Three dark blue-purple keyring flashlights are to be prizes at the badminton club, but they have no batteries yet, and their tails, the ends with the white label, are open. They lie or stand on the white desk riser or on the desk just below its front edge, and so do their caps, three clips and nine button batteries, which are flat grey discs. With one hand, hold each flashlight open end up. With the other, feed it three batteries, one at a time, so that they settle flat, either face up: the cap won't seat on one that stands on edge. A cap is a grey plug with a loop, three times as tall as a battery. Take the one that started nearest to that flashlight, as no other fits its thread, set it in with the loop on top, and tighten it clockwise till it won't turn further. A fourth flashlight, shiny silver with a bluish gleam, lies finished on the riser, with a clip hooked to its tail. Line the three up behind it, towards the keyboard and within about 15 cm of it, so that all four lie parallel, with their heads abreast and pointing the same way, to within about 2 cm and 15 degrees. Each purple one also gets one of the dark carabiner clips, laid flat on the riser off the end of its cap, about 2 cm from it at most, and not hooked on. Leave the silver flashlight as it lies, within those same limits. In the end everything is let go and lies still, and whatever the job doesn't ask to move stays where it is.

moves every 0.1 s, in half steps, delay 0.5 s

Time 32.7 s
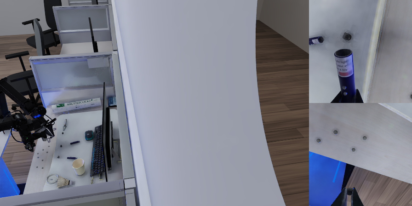C537 R314793512498600500552501414007 L330803554559572464420545460011

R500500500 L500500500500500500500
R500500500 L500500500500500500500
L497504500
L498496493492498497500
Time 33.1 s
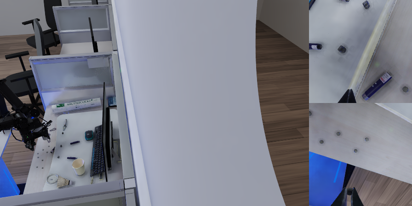C537 R314792514498600500552501414007 L325805548569557455429538441000

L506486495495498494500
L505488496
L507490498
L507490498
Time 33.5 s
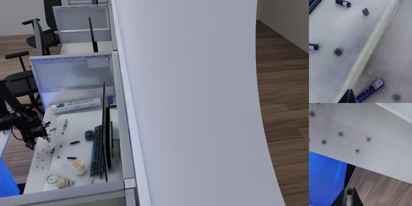C537 R314792514498600500552501414007 L323807548569555453430535438000

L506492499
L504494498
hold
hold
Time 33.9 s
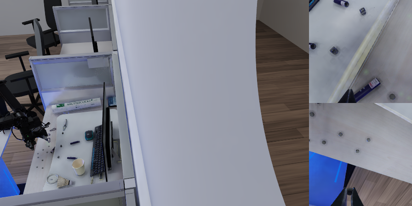C537 R314792514498600500552501414007 L324806548570554453431535437000

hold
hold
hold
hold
